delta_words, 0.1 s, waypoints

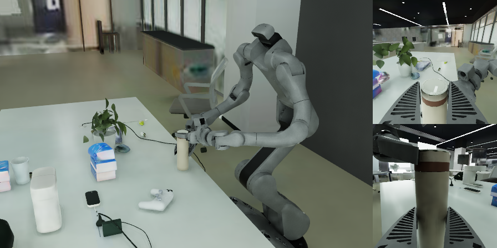R -21 827 1800, -26 21 -94, -96 0 27, 71. L -19 710 1805, -54 23 81, 83 0 56, 68. Camera 924, 0 34 94, 100 0 0

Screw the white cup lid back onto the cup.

R left 1 tipaway 0 open 23 L right 2 away 2 tipaway 0 open 25
